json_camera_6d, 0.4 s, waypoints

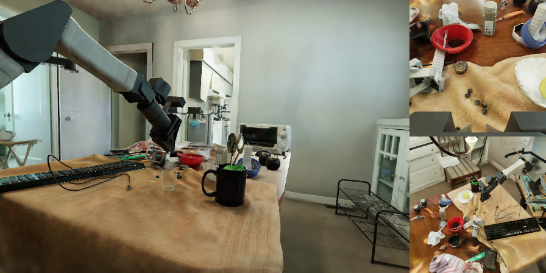R -123 49 711, 34 58 74, 86 13 -50, 20. Camera 235, 5 -99 -9
{"arm": {"position": [-0.123, 0.049, 0.711], "rotation": [0.388, -0.803, 0.452, 0.857, 0.135, -0.497], "gripper": 0.020}}

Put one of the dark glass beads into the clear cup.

{"arm": {"position": [-0.168, 0.088, 0.718], "rotation": [0.399, -0.752, 0.525, 0.881, 0.155, -0.448], "gripper": 0.021}}
